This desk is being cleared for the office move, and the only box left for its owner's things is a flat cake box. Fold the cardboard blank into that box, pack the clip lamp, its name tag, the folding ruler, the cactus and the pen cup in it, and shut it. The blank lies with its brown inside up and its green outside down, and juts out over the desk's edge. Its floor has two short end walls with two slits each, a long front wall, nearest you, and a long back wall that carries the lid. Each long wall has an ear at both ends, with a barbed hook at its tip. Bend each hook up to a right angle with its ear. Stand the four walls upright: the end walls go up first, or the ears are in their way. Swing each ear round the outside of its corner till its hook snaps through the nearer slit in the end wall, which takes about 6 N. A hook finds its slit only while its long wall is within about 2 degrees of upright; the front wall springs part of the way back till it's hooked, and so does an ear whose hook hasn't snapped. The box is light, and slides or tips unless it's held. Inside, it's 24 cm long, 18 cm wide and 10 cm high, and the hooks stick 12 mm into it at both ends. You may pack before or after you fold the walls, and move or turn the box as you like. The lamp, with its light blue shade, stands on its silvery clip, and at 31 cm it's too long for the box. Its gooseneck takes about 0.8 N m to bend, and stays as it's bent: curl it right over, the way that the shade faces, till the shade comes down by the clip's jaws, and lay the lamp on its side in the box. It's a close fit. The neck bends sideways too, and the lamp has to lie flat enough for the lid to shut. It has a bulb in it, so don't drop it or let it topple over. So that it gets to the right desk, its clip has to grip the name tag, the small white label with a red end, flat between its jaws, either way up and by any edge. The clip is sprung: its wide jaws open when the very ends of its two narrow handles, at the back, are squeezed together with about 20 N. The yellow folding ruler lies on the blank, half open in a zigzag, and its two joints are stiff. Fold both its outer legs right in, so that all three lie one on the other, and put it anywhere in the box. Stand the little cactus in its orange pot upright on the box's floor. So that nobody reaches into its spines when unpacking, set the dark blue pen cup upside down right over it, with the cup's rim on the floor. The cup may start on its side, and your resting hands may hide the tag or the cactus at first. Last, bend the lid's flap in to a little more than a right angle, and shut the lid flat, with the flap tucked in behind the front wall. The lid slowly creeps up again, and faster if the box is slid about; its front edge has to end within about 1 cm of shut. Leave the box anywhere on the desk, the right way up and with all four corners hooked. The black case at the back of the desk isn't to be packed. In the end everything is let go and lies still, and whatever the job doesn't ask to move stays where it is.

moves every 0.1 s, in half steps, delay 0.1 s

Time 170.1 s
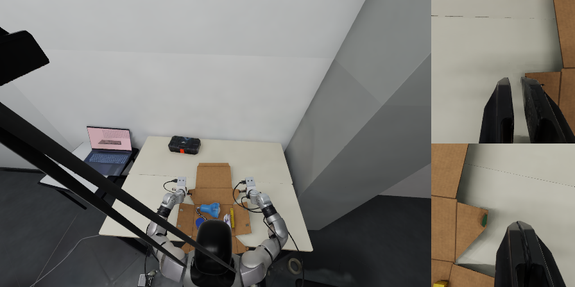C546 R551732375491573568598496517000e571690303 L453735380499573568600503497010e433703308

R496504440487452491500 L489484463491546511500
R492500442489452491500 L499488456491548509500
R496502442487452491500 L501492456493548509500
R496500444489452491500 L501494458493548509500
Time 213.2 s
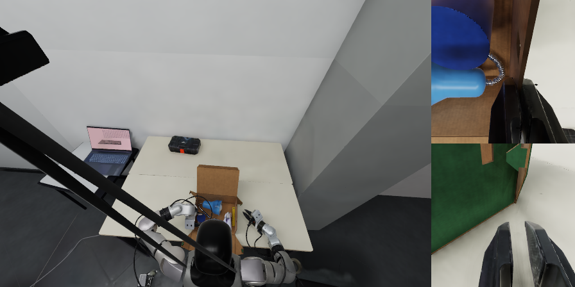C546 R548748346436525573575498566014e577710272 L471739345504593535400501509002e428688308

R531456454506488500500
R535460448504486498500
R532458446504486500500
R534460444504486500500
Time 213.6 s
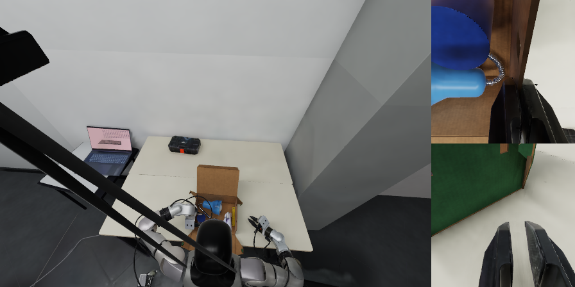C546 R553747336432529568571499571014e580704267 L471739345504593535400501509002e428688308

R536460441502486500500
R524464468506492500500
R520470465506492498500
R519478451504488498500
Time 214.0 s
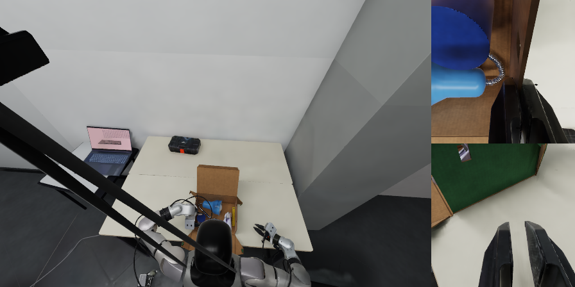C546 R558745324428533561565503576014e582697262 L471739345504593535400501509002e428688308

R520480440502486496500
R512484441506492498486
R504492438510498497486
R498494440512500499500
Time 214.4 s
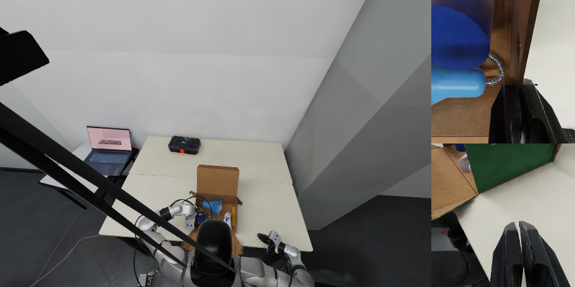C546 R561745313425537556561505579002e582694258 L471739345504593535400501509002e428688308

R488500441512500499500
R482508439512502499500
R478514435510502499500
R485508457508500499500
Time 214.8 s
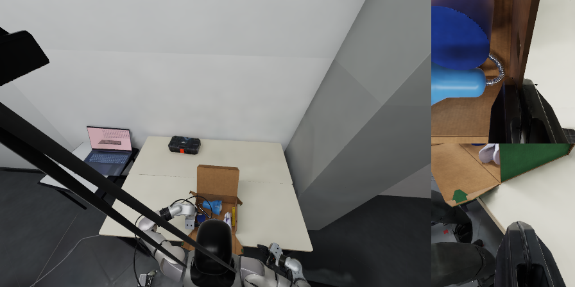C546 R558747301426535557562503578000e580694252 L471739345504593535400501509002e428688308

R483510455508500497500
R478514447506502498500
R471522430
R456526447
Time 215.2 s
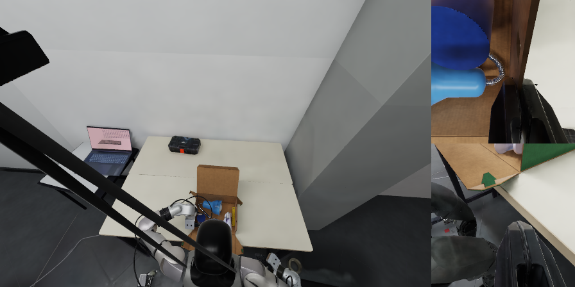C546 R555751292427535559563502578000e577696247 L471739345504593535400501509002e428688308

R444532466
R440530476
R447526488
R454520497
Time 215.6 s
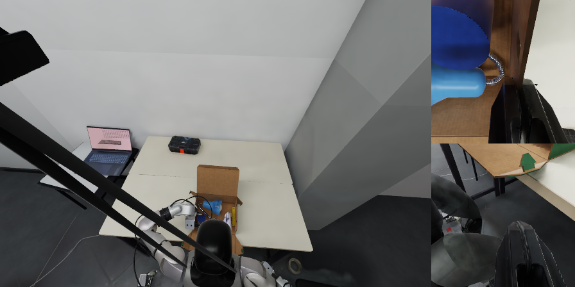C546 R546757286427535559563501578000e573701242 L471739345504593535400501509002e428688308

R462514503
R468510502
R474506502
R478504503
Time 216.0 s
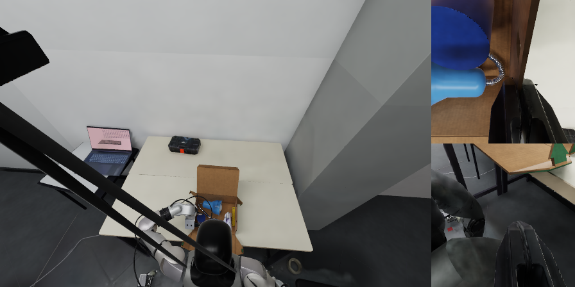C546 R539761286427535558562501578000e571704241 L471739345504593535400501509002e428688308

R480500503
R482500503
R482500501
R482500501504502504500
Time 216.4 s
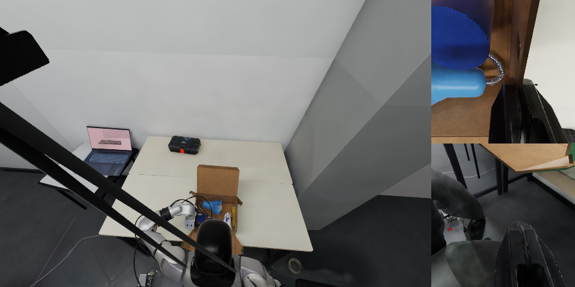C546 R537763287427535558562500578000e570705241 L471739345504593535400501509002e428688308

R486498499
R490494499
R494492498
R494492498
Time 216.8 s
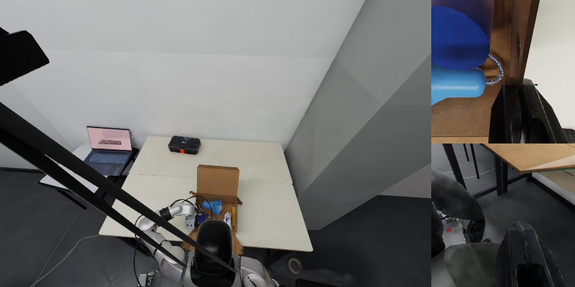C546 R536764287427535559563500578000e569706241 L471739345504593535400501509002e428688308

R496490498
R496490498
R496492498
R496494498
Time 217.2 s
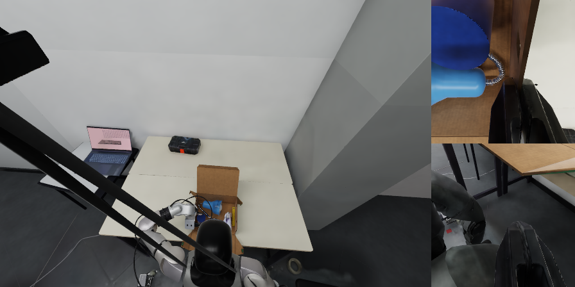C546 R535763287427534559563500578000e569706241 L471739345504593535400501509002e428688308

hold
hold
hold
hold
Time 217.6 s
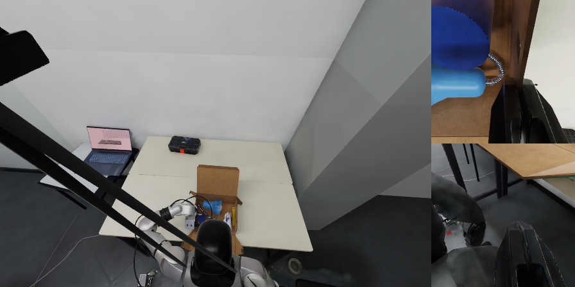C546 R535762287427534559563500578000e568707240 L471739345504593535400501509002e428688308

Re479508481
Re454516467
R504502504e435526460
R510502503e444522474
R510502499
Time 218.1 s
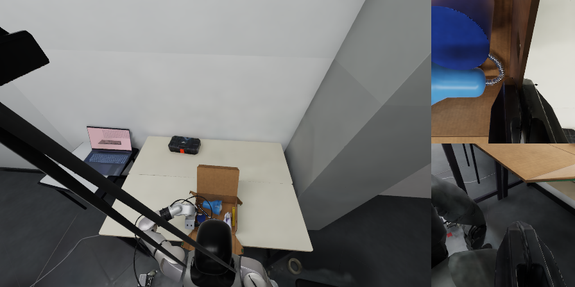C546 R534762287426532559563500578000e562709236 L471739345504593535400501509002e428688308

R506502496
R502500494
hold
hold
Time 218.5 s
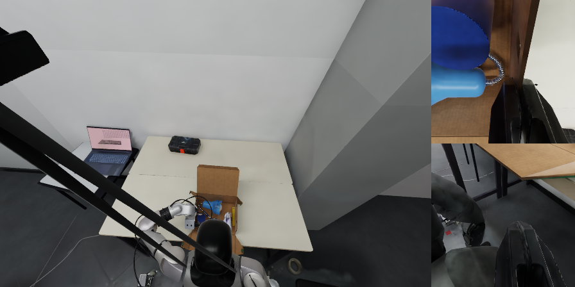C546 R535762287427533559563500578000e559710235 L471739345504593535400501509002e428688308

hold
hold
hold
hold
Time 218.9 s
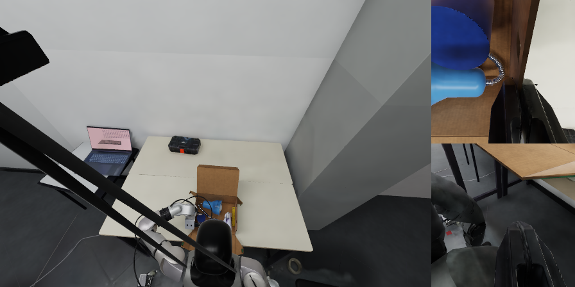C546 R535762287427533559563500578000e558710234 L471739345504593535400501509002e428688308

R481502517
R466506532
R453506545
R451506547
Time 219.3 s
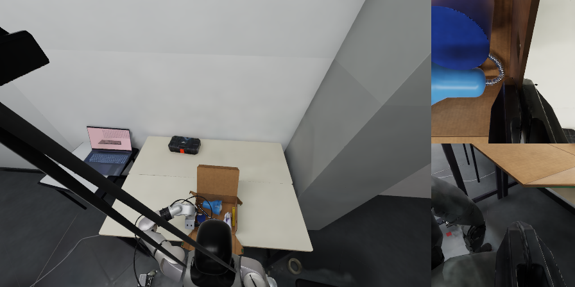C546 R531763291427533559563500578000e557711235 L471739345504593535400501509002e428688308

R459492539500496500500
R466476532500494500500
R479448521500490500500
R489428515502490502500
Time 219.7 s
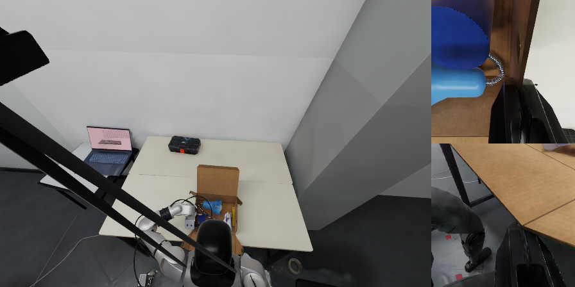C546 R525760296425535556560501580000e558711235 L471739345504593535400501509002e428688308

R495416520504486502500
R496412530504484504500
R499420544502480504500
R500424552502478504500
